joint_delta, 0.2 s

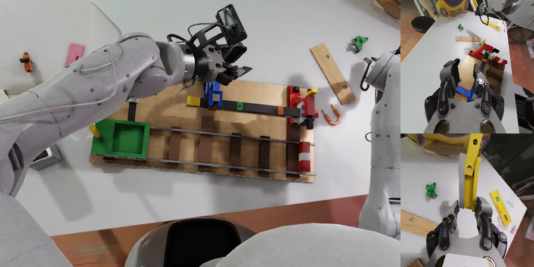R joints -61 -80 93 -79 -109 30 60, 535 -479 130, 47 -66 -59, -62 -72 31, 37. L joints 13 -48 5 -86 18 -25 -2, 471 2 218, 24 -89 -39, -94 -31 13, 29. Camera 155 195 868, 23 -14 -96, -3 -99 14

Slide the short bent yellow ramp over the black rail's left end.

R411526465432472504380463 L474501502440500580439501
